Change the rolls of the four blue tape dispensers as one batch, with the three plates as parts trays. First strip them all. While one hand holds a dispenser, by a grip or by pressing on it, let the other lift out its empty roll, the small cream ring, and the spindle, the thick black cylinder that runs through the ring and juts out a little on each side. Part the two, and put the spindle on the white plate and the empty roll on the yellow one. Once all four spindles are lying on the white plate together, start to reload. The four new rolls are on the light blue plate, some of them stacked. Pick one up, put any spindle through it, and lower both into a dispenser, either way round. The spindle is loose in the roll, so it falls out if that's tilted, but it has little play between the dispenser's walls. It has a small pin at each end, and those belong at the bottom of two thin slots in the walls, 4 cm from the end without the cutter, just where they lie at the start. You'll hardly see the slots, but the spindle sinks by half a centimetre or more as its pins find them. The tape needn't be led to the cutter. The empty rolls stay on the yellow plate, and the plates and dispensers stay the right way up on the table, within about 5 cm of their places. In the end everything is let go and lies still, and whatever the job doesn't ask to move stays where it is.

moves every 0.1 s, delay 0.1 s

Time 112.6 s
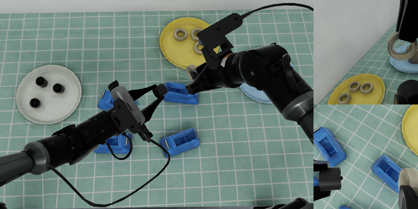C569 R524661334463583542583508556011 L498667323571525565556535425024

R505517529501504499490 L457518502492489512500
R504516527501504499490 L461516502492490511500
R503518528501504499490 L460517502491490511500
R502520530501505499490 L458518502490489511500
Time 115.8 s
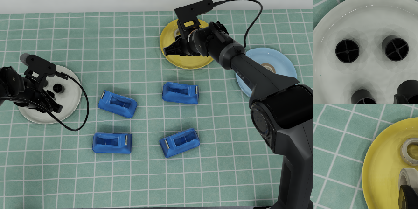C569 R519696373480582553594501534011 L429699330510596526591502458024

L497505496495499499500
L499502496497500499500
L499501496
L499501497
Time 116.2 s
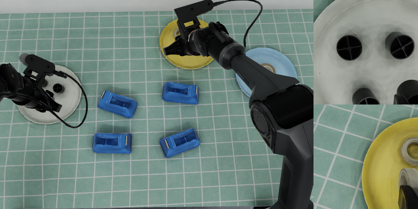C569 R519696373480582553594501534011 L429700330510597524591501458024

L499501497
L500501497
L500501498
hold
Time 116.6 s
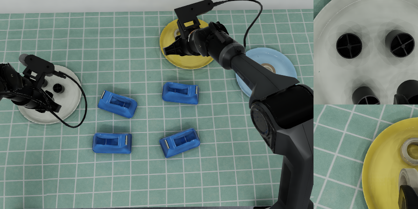C569 R519696373480582553594501534011 L429701330511597523591500458024

hold
hold
R501503500498500504490 L501503500
R502504501495500507490 L502507500
R502508500493499512490 L503511499
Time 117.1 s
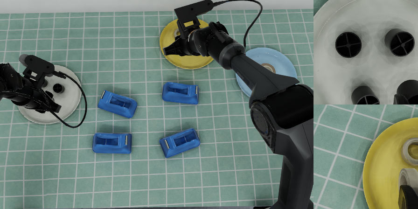C569 R518697373477582552594504535011 L429701329511597522591499458024

R504509501491499516490 L503514498
R504509501491499519490 L502514498
R502509500491499521490 L503513498
R501508500493499522490 L502511499
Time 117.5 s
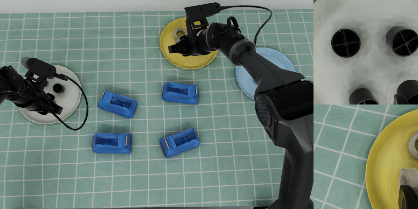C569 R520700374462581545591525533011 L429705329511597522591499459024

R500508500495499522490 L502509499
R500509499497499517490 L502508499
R500511499498500512490 L501508498
R500507498499499506490 L501507498
